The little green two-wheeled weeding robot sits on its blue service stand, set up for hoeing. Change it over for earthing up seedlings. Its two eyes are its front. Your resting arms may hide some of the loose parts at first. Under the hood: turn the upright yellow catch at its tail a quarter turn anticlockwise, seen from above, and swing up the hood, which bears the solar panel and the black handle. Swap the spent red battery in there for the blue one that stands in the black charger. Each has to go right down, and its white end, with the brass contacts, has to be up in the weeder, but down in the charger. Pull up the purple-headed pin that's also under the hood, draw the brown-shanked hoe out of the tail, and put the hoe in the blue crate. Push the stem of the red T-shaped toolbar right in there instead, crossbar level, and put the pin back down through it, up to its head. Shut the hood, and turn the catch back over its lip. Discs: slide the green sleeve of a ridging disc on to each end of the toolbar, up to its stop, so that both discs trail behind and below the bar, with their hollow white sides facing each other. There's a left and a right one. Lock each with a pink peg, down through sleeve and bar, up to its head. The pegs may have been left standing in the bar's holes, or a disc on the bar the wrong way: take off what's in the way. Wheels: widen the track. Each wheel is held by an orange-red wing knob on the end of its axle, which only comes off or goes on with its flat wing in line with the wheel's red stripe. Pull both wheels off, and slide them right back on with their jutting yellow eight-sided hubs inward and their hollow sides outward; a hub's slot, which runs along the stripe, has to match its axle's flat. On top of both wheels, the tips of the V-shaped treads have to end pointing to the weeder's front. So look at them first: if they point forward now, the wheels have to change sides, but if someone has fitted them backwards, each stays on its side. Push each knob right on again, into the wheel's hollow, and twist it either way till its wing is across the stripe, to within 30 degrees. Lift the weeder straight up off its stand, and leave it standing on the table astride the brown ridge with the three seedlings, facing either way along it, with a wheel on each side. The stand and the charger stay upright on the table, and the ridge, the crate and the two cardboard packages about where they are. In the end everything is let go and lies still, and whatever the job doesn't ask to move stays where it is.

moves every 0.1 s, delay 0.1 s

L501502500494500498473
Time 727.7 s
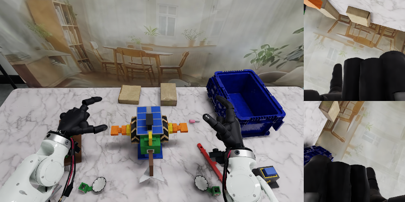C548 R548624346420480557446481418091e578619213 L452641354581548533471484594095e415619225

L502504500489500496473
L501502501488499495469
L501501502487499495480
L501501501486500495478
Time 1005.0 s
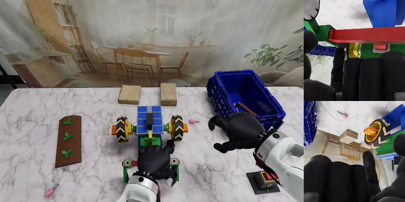C548 R551626326446583508506514401041e617587215 L517649318565573521484486598039e426623222

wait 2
L496491497
L491482495
R499510511500500498500 L485479493502500501500
R498519523500500496500 L482481492503500503500
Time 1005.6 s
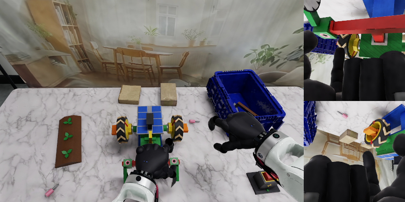C548 R551627327447584508507514401041e616588217 L515644316565573522485485598039e423621221

R498522528499500495500 L481485491503501504500
R496522528499500495495 L477485491505501504500
R496522529500501494495 L471487490506501505500
R496522528499501495500 L470488491505501505500
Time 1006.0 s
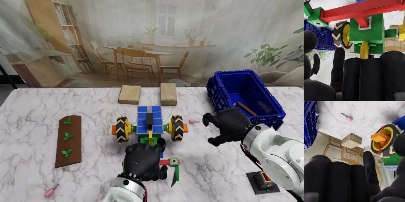C548 R550636338454588508507513401040e612596227 L506638313561575526487477597039e414617219

R496521528499500495500 L468491494504500504500
R496522529499500494500 L466494497505500504500
R496522528499500494500 L465497498504500504500
R496522528499500494500 L464500501502500503500
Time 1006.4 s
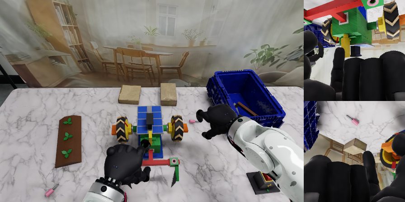C548 R548645350462592507508511401040e605603238 L493635311557577530489471595039e403610215

R497523529498501493500 L463502504502499502500
R496522528498501493500 L463503505502499502500
R496522528499500493500 L464505506
R496523528499500492500 L463506507501499502500e485482492
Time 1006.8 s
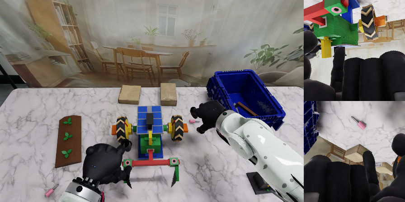C548 R547654361471596506508509401040e597606248 L479635313556576531489469595039e394602212

R496523527498500492500 L464507507e488484492
R496522527498500492500 L466508506
R498521526498500492500 L469507507499500501500
R497518523498500493500 L473506506
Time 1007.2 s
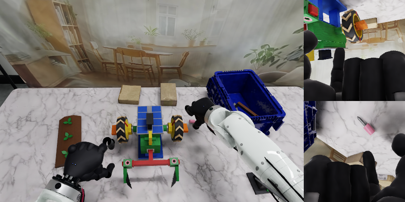C548 R546663372483598504509506401040e589607259 L466638315556577532489469594039e389596211

R498513516499500495500 L481504504499500502500
R498511512499500495500 L486504502498501502500
R499511511498499494500 L489504502497502501500
R497509510498499495500 L489504502497502502500
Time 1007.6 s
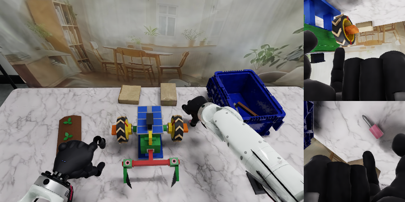C548 R545668377491600502510503401040e583606266 L460639316555578529490472595039e386592211

R499507508499500495500 L491503501498502502500
R499507506499500496500 L493503501
R498506506499499497500 L493503501498501501500
R499505505499499497500 L494502501
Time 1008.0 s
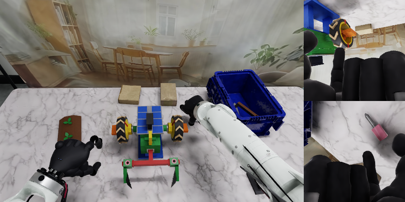C548 R545671380497600501511501401040e579605270 L458640317555580525493474596039e384589213

R499502503 L495504501494505502500
L496507499489510503500
L495502502494507503500
L496499503
